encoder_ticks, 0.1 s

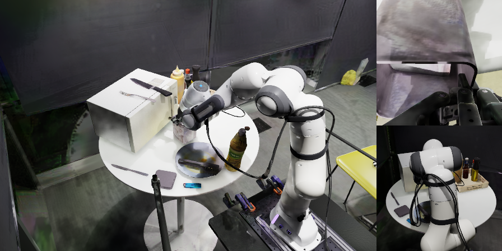R joints 42 17 -24 -125 8 168 2, 645 201 124, 46 10 -88, -21 98 0, 4. Camera -372 732 1031, 67 -39 -63, -50 -86 0
2525,2238,1778,626,2134,3958,2072,4

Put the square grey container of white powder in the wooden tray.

2553,2193,1746,636,2090,3905,2103,0
